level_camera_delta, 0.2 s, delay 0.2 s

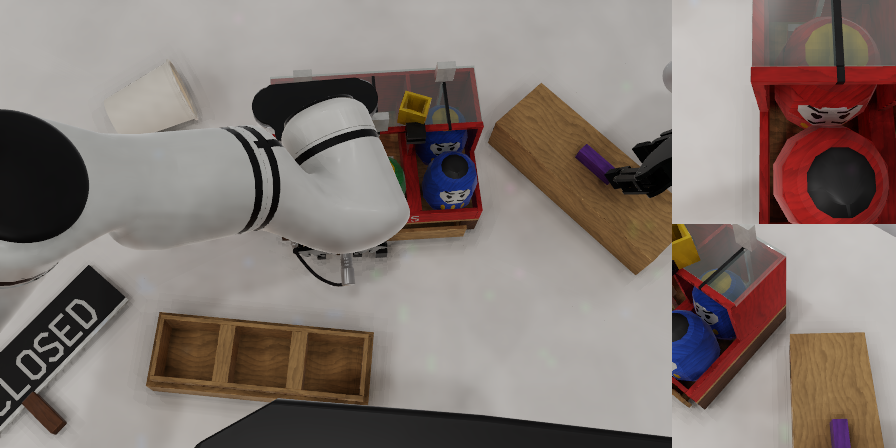R 290 665 319, -27 91 30, 74 0 67, 35. L 3 740 259, 0 98 17, 100 -1 6, 30. Camera 764, 0 93 36, 100 0 0

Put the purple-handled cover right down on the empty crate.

R500500500500500500499 L498500509500500500499
